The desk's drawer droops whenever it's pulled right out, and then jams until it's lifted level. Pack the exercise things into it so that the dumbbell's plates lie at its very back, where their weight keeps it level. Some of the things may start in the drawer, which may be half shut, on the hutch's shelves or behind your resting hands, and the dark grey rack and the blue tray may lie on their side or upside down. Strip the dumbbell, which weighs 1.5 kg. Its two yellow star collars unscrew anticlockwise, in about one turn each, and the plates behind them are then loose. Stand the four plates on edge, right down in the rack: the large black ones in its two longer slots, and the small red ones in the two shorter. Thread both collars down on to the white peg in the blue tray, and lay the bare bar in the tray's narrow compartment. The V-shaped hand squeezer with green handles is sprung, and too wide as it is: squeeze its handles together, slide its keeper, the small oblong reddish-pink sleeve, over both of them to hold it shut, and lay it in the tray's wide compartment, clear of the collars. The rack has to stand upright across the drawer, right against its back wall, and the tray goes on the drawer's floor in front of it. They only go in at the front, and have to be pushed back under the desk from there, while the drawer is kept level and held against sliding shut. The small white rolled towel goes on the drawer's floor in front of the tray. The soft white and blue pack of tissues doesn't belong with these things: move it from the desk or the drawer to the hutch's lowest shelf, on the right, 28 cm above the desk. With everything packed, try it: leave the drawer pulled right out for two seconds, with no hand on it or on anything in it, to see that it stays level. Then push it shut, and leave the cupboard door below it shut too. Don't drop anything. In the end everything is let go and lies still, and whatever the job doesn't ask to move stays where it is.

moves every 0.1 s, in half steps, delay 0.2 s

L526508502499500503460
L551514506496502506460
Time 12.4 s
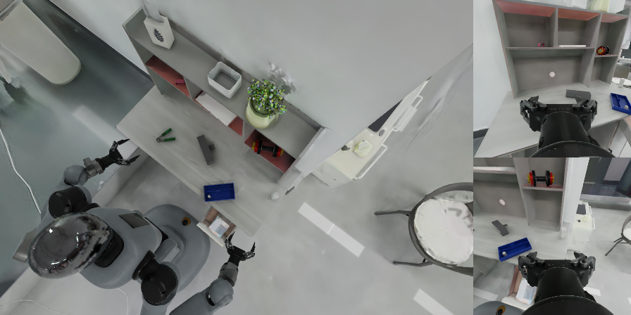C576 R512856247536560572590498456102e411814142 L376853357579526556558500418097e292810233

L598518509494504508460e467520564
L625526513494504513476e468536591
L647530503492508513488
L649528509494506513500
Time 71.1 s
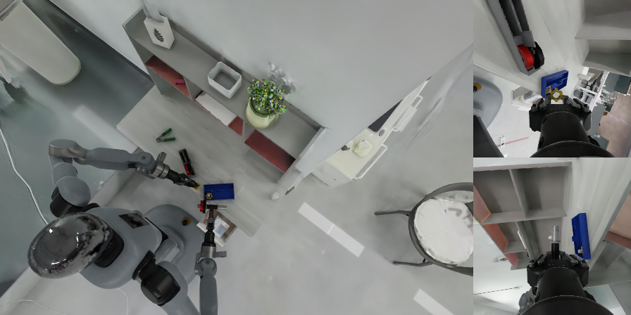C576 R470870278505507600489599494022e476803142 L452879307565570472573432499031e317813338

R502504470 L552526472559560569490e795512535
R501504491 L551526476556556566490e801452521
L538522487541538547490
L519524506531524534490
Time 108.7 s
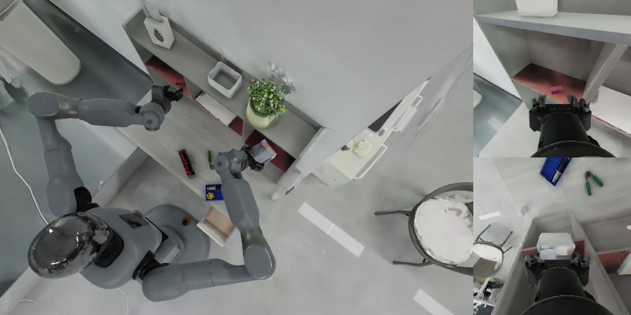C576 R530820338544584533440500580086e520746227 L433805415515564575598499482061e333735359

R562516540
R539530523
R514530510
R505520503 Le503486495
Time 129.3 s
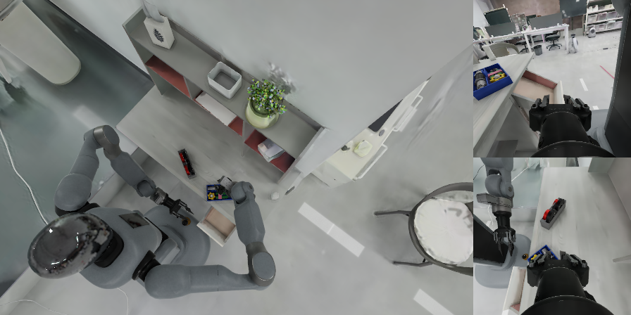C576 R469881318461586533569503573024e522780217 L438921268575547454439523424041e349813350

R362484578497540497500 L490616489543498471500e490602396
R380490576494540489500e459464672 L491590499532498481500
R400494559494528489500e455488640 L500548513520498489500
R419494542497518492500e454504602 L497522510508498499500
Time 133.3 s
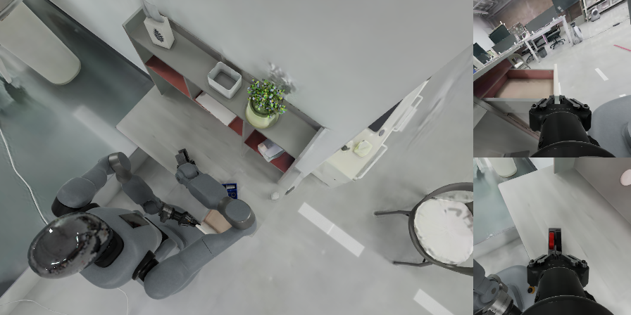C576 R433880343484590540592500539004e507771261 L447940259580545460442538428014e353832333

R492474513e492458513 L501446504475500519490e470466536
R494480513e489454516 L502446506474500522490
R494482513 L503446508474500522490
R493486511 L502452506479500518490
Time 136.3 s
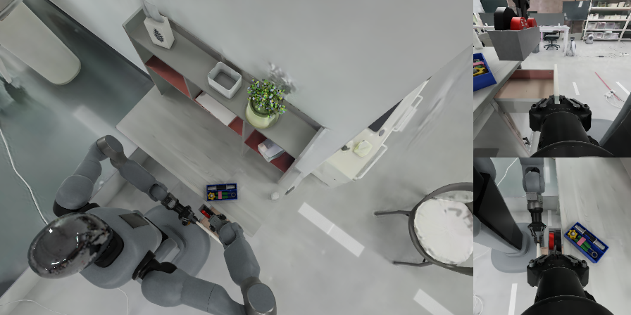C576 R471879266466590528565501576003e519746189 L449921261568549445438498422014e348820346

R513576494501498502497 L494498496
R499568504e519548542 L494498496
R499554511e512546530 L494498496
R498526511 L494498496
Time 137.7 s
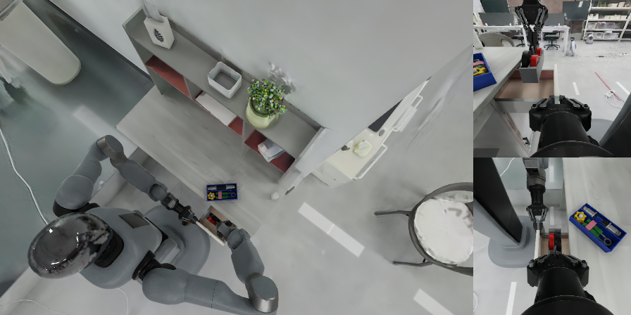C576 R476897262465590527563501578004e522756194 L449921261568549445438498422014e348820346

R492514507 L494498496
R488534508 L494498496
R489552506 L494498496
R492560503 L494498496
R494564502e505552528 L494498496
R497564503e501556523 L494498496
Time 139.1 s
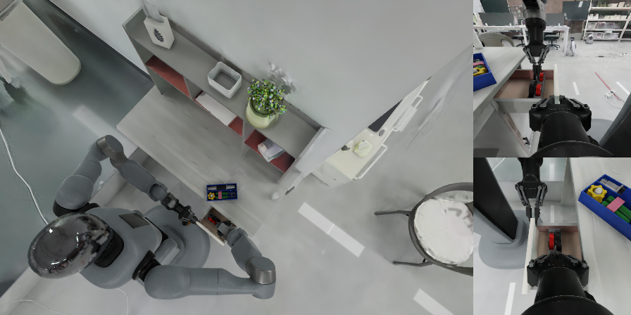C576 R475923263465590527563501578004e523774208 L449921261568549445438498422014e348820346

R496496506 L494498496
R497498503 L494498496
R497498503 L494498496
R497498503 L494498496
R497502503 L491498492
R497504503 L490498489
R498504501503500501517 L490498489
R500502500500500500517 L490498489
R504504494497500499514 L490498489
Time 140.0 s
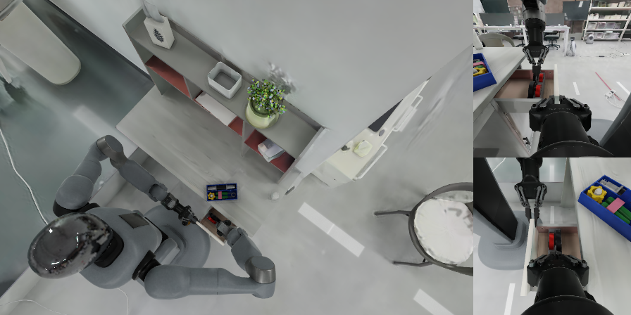C576 R474923265464589529562500578006e523775208 L449921261568549446438499421014e348820346

R505506490 L490498491
R505506490 L490498489
R505506490 L490498489
R505506490 L490498491
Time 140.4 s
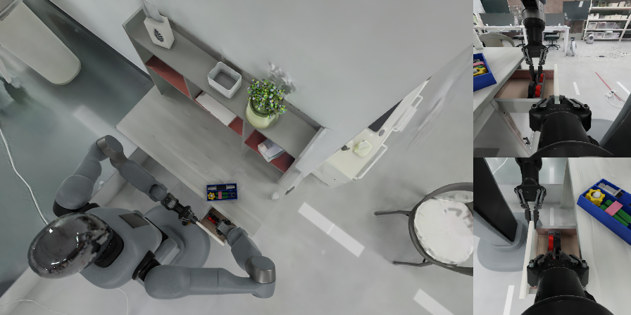C576 R474922265464589528562500578020e523773207 L448921261568549446438499421014e348820346

R505506490 L490498489
R505506490 L490498489
R504486486 L490498489
R503464484 L490498489
R497456486496516499530 L490498489
R495458485491530499530 L490498489
R488472483485552499521 L490498491
R487482487480570498506e488520428 L490498491
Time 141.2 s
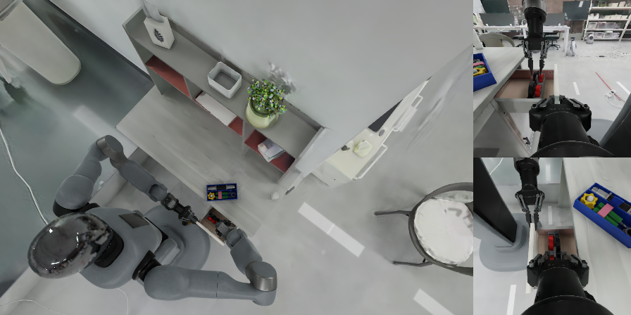C576 R474915262468590529571502571044e523771201 L448921261568549446438499421014e348820346

R480490484477578499500e485538436 L490498489
R478494486477582501500 L490498489
R478496486477584499500 L490498489
R480500484475584500500 L490498489
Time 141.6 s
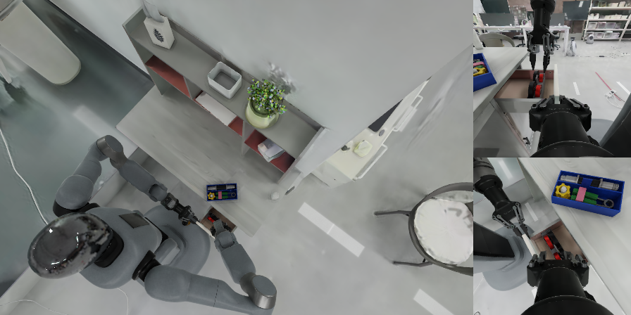C576 R474913260487595527598508519050e521775191 L448921261568549446438499421014e348820346

R475502487477580499500 L490498491
R480504490477578499500e489562518 L490498489
R478516491481562500500e489560516 L490498489
R483528493485550501500 L490498489
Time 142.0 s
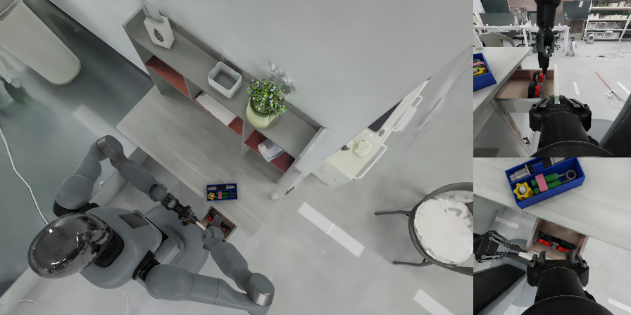C576 R472913257502599512590503456050e520785193 L448921261568549446438499421014e348820346

R490550491492526501500 L490498489
R497566492 L490498491
R497568486 L490498489
R497560486 L490498489
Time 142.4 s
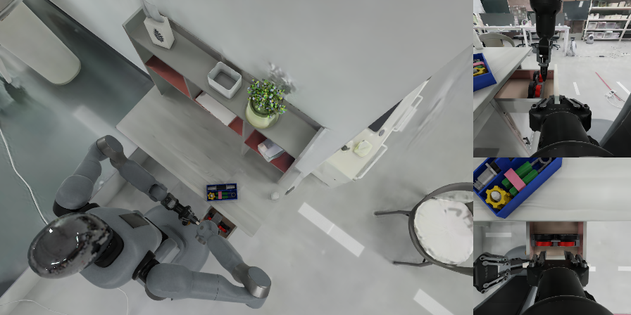C576 R470921257504600506578501437050e518794197 L448921261568549446438499421014e348820346

R503544495e488530502 L490498491
R509534501e490524501 L490498489
R519518519 L490498489
R527508529 L490498489
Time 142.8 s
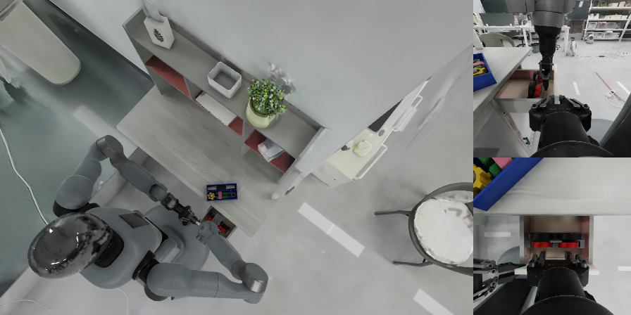C576 R470930256504600506578501437050e516799200 L448921261568549446438499421014e348820346

R534502539506500494500 L490498489
R546500550514500487500 L490498489
R546498550521500482500 L490498489
R541500545526500478500e489516480 L490498489
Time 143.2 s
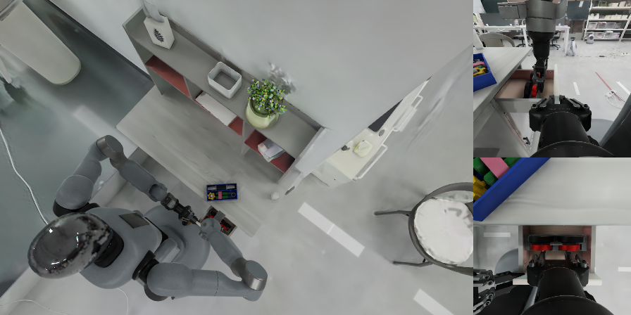C576 R475931262506599509578500437050e516801201 L448921261568549446438499421014e348820346

R536502537531500475500e485526475 L490498489
R529504528533502474500 L490498489
R531502530537502471500 L490498489
R531506530536500469500 L490498489
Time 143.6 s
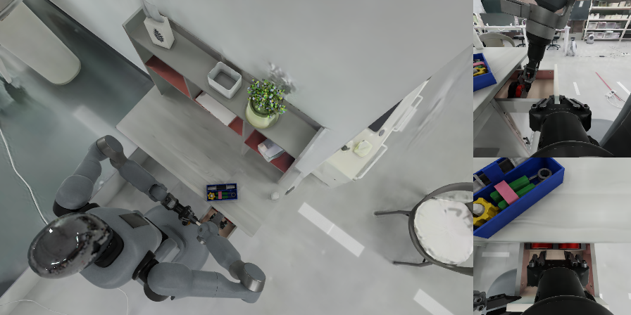C576 R483931273524592532578501437050e513805199 L448921261568549446438499421014e348820346

R530508528534500469500 L490498489
R530510528532500470500e463554491 L490498489
R533510529526500476500e464550487 L490498489
R536510530521502480500 L490498489
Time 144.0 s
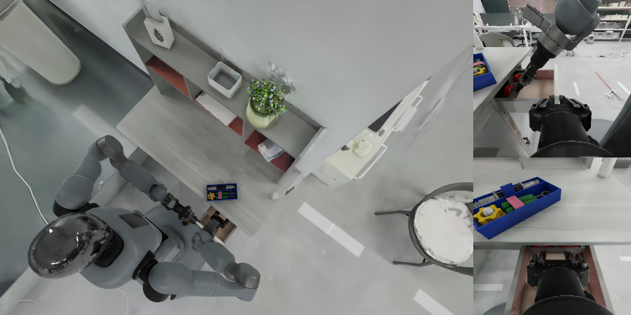C576 R489930281543572555579501438050e508813199 L448921261568549446438499421014e348820346

R538504531518502483500 L490498489
R534504531514502487500e473530490 L490498489
R529502522509500490500e475524481 L490498489
R524504515506502494500 L490498489
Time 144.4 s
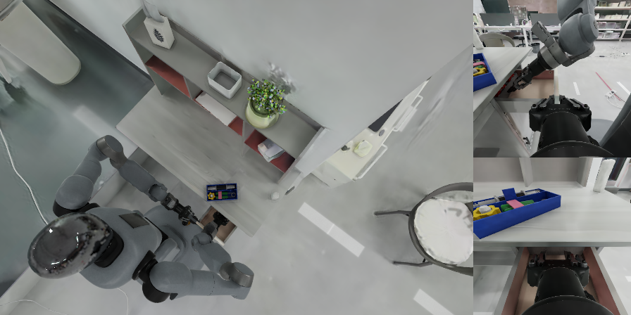C576 R494931287550558564578501438050e503820198 L448921261568549446438499421014e348820346

R522502514506500494500 L490498489
R523498518506500494500 L490498489
R520496514503500495500e489510485 L487498486
R516494511e490508484 L485498482
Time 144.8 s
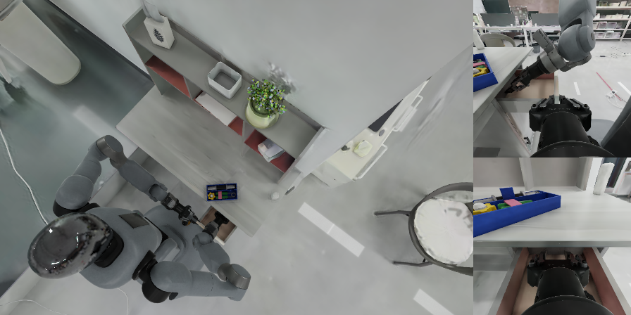C576 R496932289551555566578501438050e500823196 L449921262569549447439499421015e348820346

R515492508 L483498480
R515492508 L483498480
R515492508 L483498480
R515492508 L483498480
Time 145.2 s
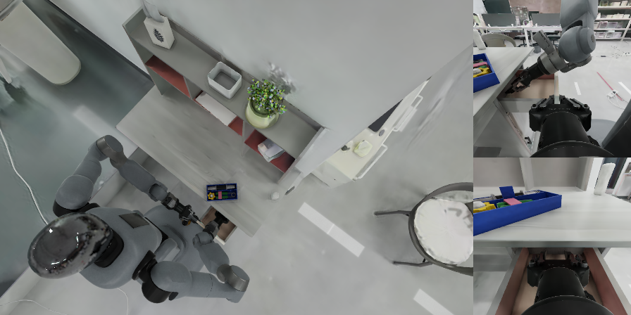C576 R496932289552555566578501438050e499824194 L449921262569549447439499421015e348820346

R515492508 L483498480
R515492508 L483498480
R503484490 L483498480
R489474474 L483498480
R463462447490502508500 L483498482
R441458425479500518500e512458424 L489500487
R429446421472498524500e514446417 L490500489
R429442416469500527500 L490498489
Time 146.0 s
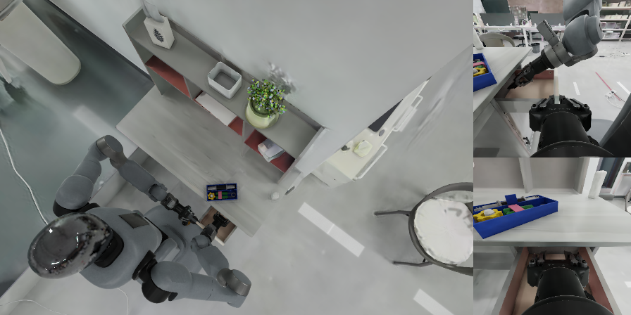C576 R490925280550561562578499438050e501818187 L448921261568549446438499421014e347820346

R435428431469500527500 L490498489
R443418443469500527500 L490500489
R467402477474492524469 L490500489
R486394503477484518469e521430468 L490498489
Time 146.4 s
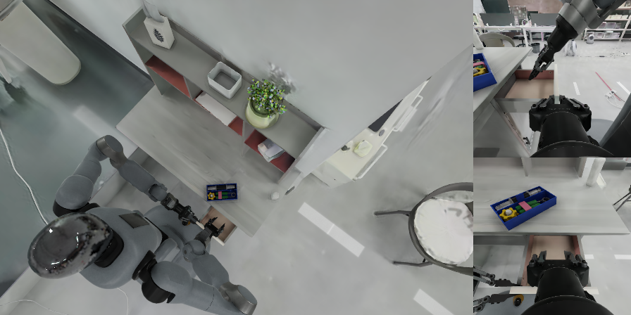C576 R477914264536583543578499437050e505806176 L448921261568549446438499421014e347820346

R504414530484466508479e516444478 L490498489
R507440544490448501494 L490500489
R513464544490438497500 L490500489
R516472547492434496500 L490498489
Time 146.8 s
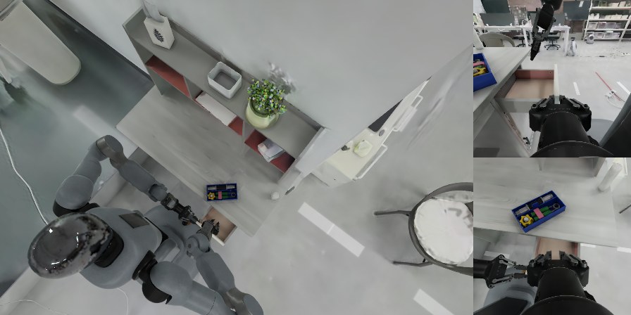C576 R475898267518591536591498459020e510794172 L448921261568549446438499421014e347820346

R522480545492434494500 L490498489
R524484545491432492500 L490500489
R520486548491430492500 L490500489
R525486549490430491500 L490498489
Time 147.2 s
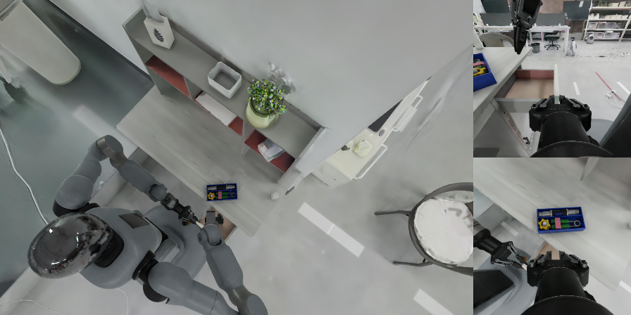C576 R475893277500593536599496509020e515785179 L448921261568549446438499421014e347820346

R528486545490428491500 L490498489
R531486547492430490500 L490500489
R526488546493430492500 L490500489
R522488547491430492500e506428618 L490498489
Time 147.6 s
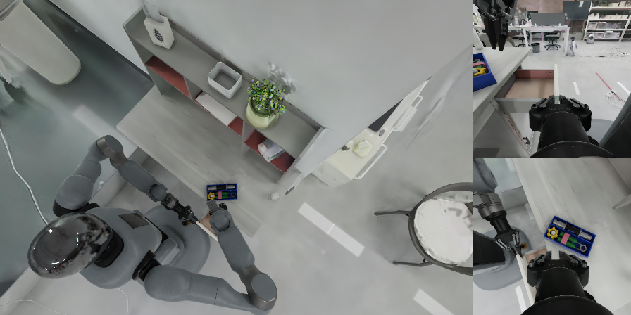C576 R476889287487595528580494559020e523769200 L448921261568549446438499421014e347820346

R527488548490432491500e496432624 L490498489
R527488550490430491500 L490500489
R525488549491430492500 L490500489
R526488550493432492500 L490498489
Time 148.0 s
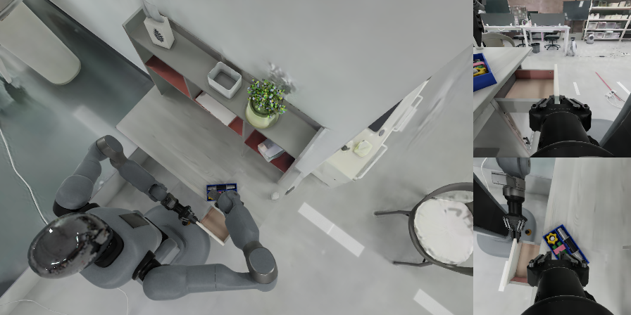C576 R478886298478597511532497595020e522758224 L448921261568549446438499421014e347820346

R522490541494448494500e480492572 L490498489
R517494532494460494500e483502550 L490500489
R510500518497480497500 L490500489
R504502507 L490498489
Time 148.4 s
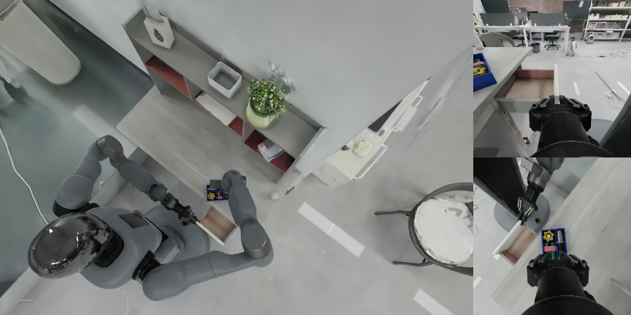C576 R480884306479598499496500600020e519754237 L448921261568549446438499421014e347820346

R505504496 L490498489
R503504497 L490500489
R503504497 L490500489
R504504494 L490498489
R505504496 L490498489
R503504497 L490500489
R503504497 L490500489
R503504495 L490498489
R503504497 L490498489
R503504497 L490500489
R503504497 L490500489
R503504497 L490498489
R503504497 L490498489
R503502497 L490500489
R503502497 L490500489
L490498489
L490498489
R497522499 L490500489
R493544498 L490500489
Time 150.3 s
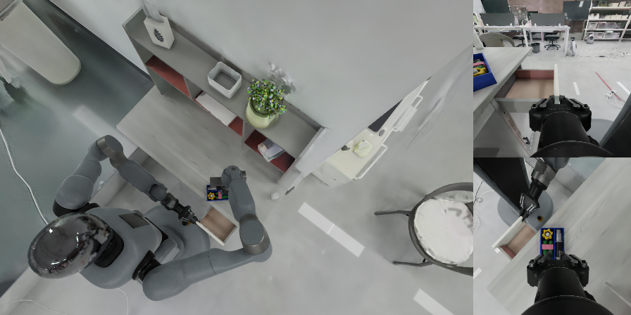C576 R481884306480598499495500600020e518756241 L448921261568549446438499421014e347820346

R488554496 L490498489
R489552498 L490498489
R492536501 L490500489
R496522499e502524499 L490500489
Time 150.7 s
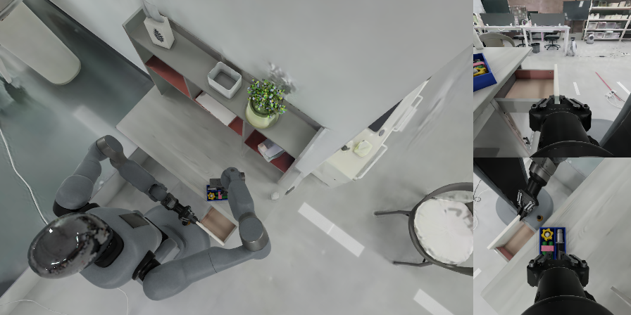C576 R479893306480598498495501600020e518760242 L448921261568549446438499421014e347820346

R499510503502498499480e503516495 L490498489
R498502501501500502480 L490498489
R499498503501500502489 L490500489
L490500489
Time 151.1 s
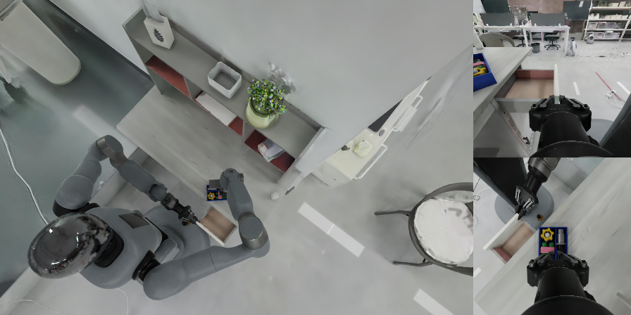C576 R478896305480598498494501600003e517763243 L448921261568549446438499421014e347820346

L490498489
L490498489
L490500489
L490500489
L490498489
L490498489
L490500489
L490500489
L490498489
L490498489
R500478500 L490500489
R500456500 L490500489
R497448480502510499498 L490498489
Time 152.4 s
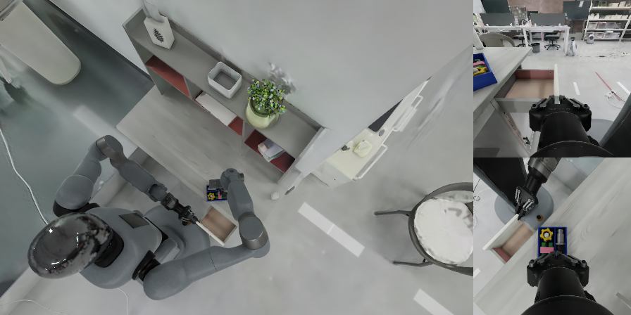C576 R478895305479598498495501600003e518762241 L448921261568549446438499421014e347820346

R492452458502522499498 L490498489
R482478409500540500498 L490500489
R475498377500554500498e529520355 L490500489
R466508351497558503498e521536330 L490498489
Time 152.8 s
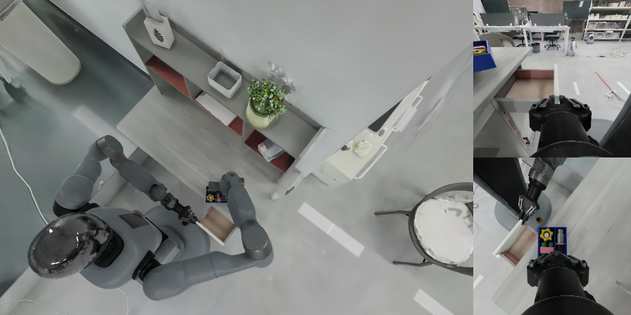C576 R479887298481598504513499599003e521759227 L448921261568549446438499421014e347820346

R459506355499558504498 L490498489
R465518379499550504498 L490500489
R469532396499542504498 L490500489
R483558438499526503498 L490498489
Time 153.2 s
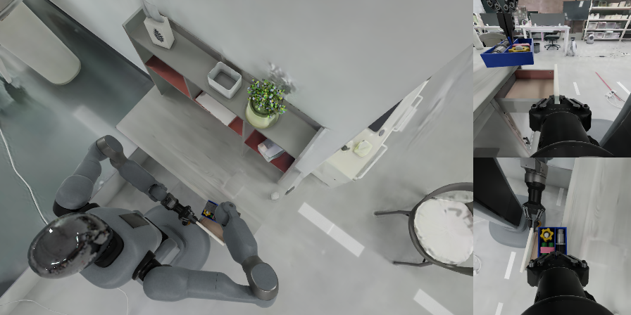C576 R475890269484598512556499583003e523766199 L448921261568549446438499421014e347820346

R490578470499512503498 L490498489
R502578493 L490500489
R504568499 L490500489
R503538501 L490498489
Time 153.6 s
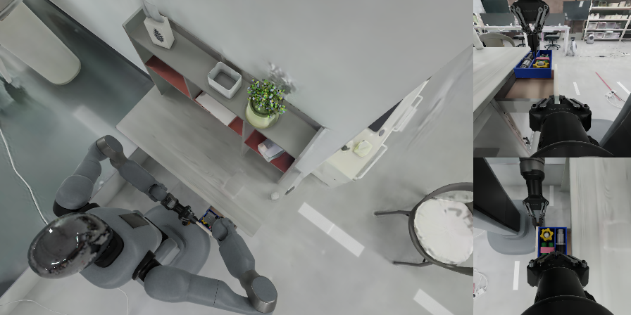C576 R473903263484598513563500577003e522771192 L448921261568549446438499421014e347820346

R500512500e502502518 L490498489
Re502496512 L490500489
L490500489
L490498489
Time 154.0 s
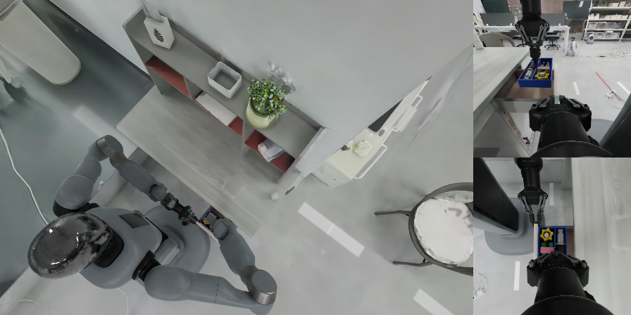C576 R474907263484598513563500577003e522774196 L448921261568549446438499421014e347820346

L490498489
L490500489
L490500489
L490498489
R496516501 L490498489
R495532504 L490500489
R496550501497498499498 L490500489
R498556501e500528542 L490498489
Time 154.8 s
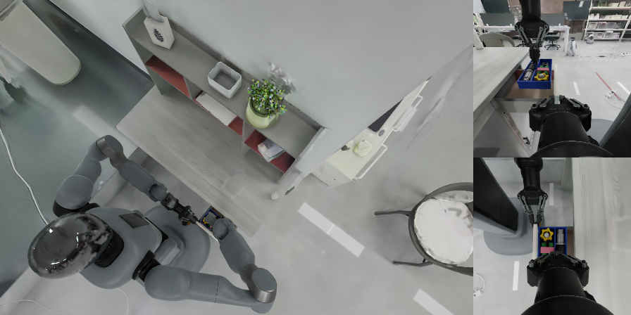C576 R473910264484598513563500578003e523775199 L448921261568549446438499421014e347820346

R500558500 L490498489
R503562495 L490500489
R504560492 L490500489
R502556493 L490498489
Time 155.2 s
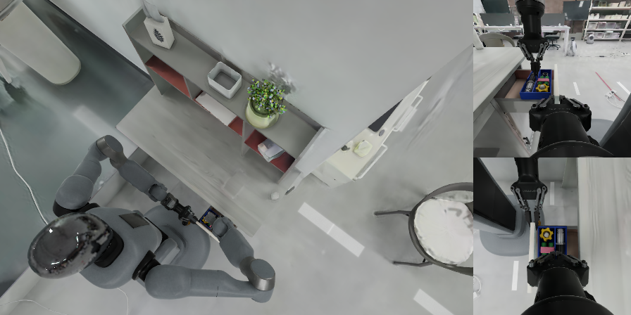C576 R472921265484598513562500579003e522780205 L448921261568549446438499421014e347820346

R500500500 L492498490
R500500500 L489498487
R500504500 L492500490
L492500488
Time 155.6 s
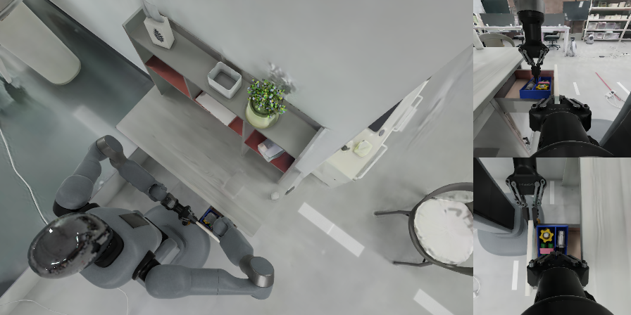C576 R472922265484598513562500578003e522782206 L448921261568549446438499421014e347820346

L492500488
L492500488
L492500488
L492500488
R503500497 L492500488
R506498494 L492500488
R510496492 L492500488
R509496495 L492500488
R506496494499500498498e503484514 L492500488
